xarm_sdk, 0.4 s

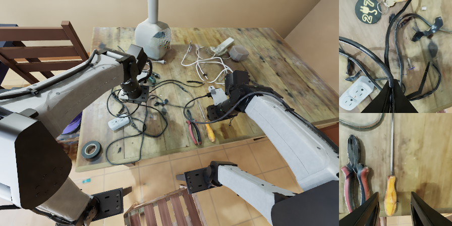R 237 -297 99, 24 -10 -97, 6 -99 12, 43. L 353 18 106, 16 -13 -98, -34 -94 7, 5. Camera 49 1 566, 43 -19 -88, -21 -97 11
right.set_servo_cartesian([237.3, -296.5, 98.5, 173.1, -13.5, 4.9])
right.set_gripper_position(374)
left.set_servo_cartesian([353.0, 18.3, 106.0, 175.8, -11.1, -18.9])
left.set_gripper_position(39)

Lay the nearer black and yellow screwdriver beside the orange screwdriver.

right.set_servo_cartesian([326.3, -272.3, 117.6, 175.1, -24.0, 20.4])
right.set_gripper_position(387)
left.set_servo_cartesian([324.0, 10.1, 49.4, 179.8, -9.4, -31.5])
left.set_gripper_position(0)
